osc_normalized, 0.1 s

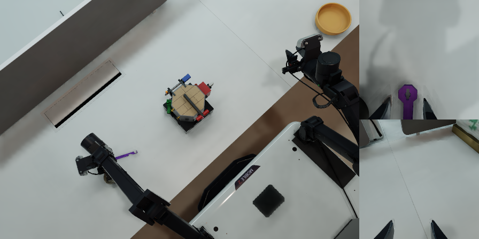R 270 -391 268, 81 -32 -49, -38 -92 -3, 39. L 497 396 25, 16 30 -94, 91 -42 2, 33. Camera 204 200 1200, 17 -13 -98, -69 -73 -2

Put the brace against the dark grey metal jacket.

[-0.001, 0.003, 0.002, -0.004, -0.003, 0.002, 0.09, 0.001, 0.006, -0.014, 0.000, 0.000, 0.000, 0.22]
